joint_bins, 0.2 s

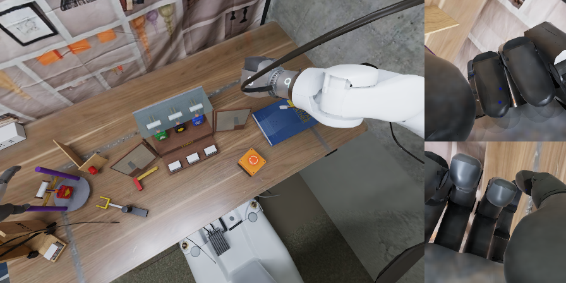R joints -6 -67 -38 -122 -55 30 61, 593 -277 305, 41 -65 -64, -84 -54 0, 0, tips -37 -156 230, -40 -161 231, -11 -127 172, 11 -127 167, 23 -134 139. L joints 33 49 -6 -75 70 -46 -14, 653 469 218, 40 34 -85, 91 -22 34, 92, tips -87 113 217, -89 226 215, -32 148 128, -13 151 125, 2 166 111. Camera 351 12 776, 29 -16 -94, -47 -88 0

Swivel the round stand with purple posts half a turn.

128 128 128 128 128 128 128 0 128 128 128 128 128 128 128 128 128 128 128 128 128 128 128 124 129 131 134 131 126 132 254 128 128 128 128 128 128 128 128 128 128 128 128 128 128 128
